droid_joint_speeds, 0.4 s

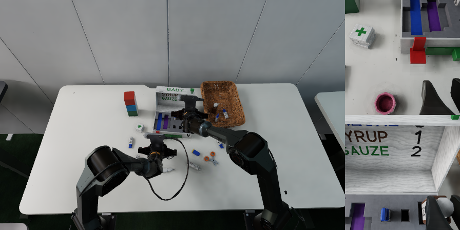R joints 41 126 -88 -63 38 91, 484 -60 116, 71 -8 -70, -11 -99 0, 19. L joints -51 113 -41 -66 -36 28, 332 86 70, 73 -8 -68, -11 -99 0, 24. Camera -89 43 963, 55 -2 -84, -2 -100 1

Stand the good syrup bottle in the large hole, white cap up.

[0.01, 0.02, 0.00, -0.01, 0.00, 0.02, 0.95, 0.00, 0.00, 0.00, 0.01, 0.00, 0.01, 0.76]
